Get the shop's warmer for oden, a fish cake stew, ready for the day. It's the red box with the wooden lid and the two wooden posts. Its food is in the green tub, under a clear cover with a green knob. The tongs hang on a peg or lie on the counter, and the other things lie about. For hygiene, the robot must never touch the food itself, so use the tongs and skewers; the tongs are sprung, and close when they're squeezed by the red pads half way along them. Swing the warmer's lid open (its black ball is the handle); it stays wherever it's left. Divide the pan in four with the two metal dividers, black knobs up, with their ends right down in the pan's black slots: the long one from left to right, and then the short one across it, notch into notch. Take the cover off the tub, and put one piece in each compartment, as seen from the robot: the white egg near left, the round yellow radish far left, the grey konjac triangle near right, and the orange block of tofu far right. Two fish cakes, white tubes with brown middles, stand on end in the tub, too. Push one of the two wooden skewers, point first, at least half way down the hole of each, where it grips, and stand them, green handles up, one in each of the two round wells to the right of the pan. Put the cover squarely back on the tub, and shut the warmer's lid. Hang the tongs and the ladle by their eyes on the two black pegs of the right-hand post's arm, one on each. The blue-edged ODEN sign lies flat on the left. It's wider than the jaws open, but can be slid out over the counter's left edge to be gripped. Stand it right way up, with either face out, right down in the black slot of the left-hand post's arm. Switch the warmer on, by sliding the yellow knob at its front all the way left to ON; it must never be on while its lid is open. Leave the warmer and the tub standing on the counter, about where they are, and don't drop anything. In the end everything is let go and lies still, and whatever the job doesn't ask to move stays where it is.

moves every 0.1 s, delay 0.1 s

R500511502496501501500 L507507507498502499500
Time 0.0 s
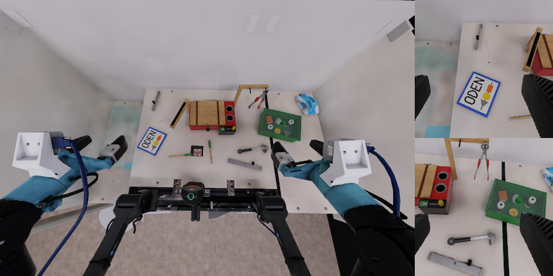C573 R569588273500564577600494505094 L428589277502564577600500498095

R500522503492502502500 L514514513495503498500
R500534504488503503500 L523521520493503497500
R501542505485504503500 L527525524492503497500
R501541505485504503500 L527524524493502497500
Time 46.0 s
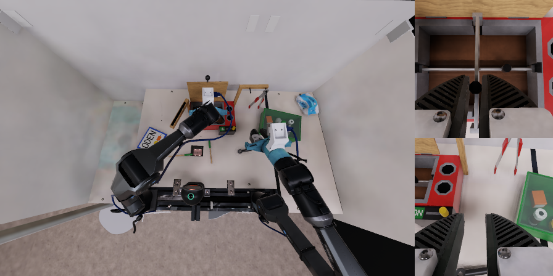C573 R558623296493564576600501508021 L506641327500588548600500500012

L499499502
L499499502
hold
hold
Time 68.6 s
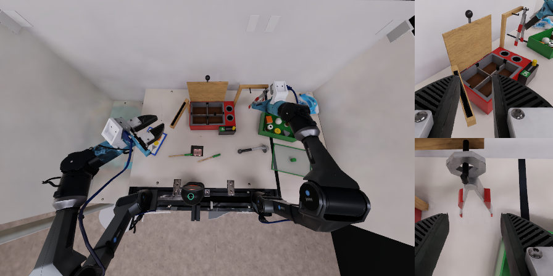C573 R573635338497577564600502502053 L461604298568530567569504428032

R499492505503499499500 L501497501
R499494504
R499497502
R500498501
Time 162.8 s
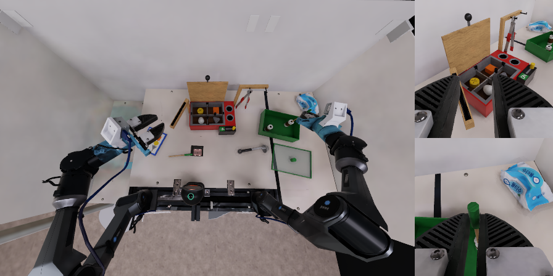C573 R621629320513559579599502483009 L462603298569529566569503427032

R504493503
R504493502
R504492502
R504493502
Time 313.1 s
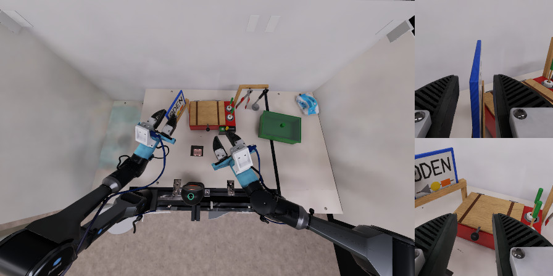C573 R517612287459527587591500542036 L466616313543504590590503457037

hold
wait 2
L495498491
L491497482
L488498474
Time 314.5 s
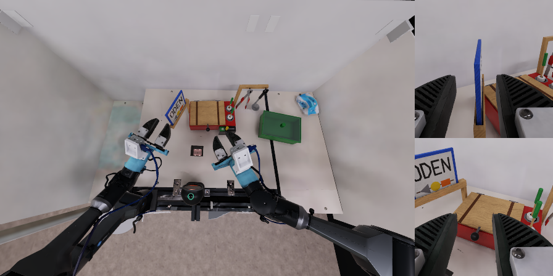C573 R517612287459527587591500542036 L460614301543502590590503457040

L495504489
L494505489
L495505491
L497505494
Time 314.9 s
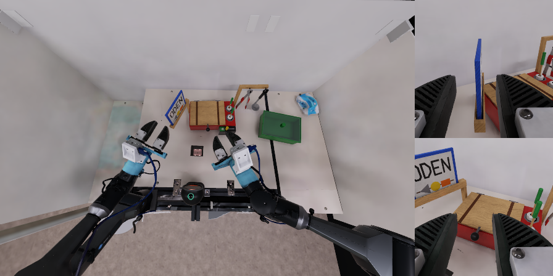C573 R517612287459527587591500542035 L459614298543502590590503457040

L498505496
L498504497
L498504497
L498504498
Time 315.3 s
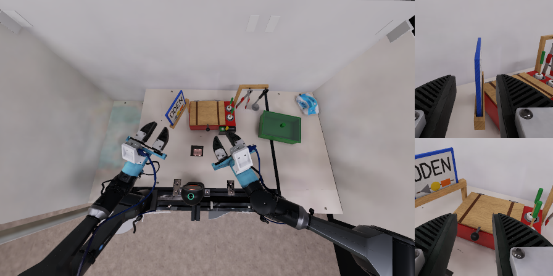C573 R517612287459527587591500542035 L458614298543503590590503457040

L498504498
L499503499
hold
hold
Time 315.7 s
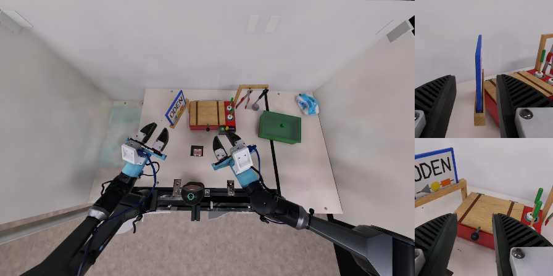C573 R517612287459527587591500542035 L458615297543504590590502457040

hold
hold
hold
hold
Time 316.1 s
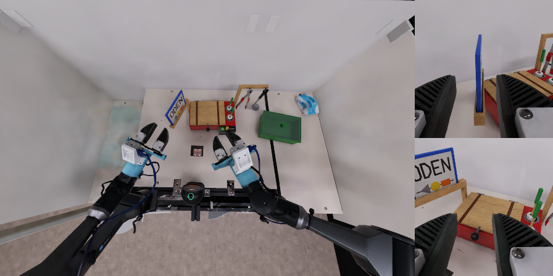C573 R517612287459527587591500542035 L458615297543504590590502457040

hold
hold
hold
hold
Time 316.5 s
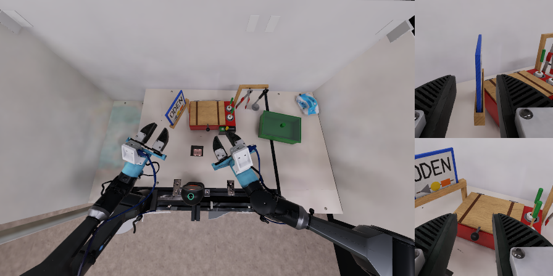C573 R517612287459527587591500542035 L458615297543504590590502457040

hold
hold
hold
hold
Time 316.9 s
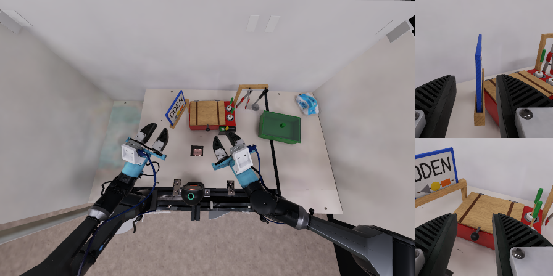C573 R517612287459527587591500542035 L458615297543504590590502457040

done
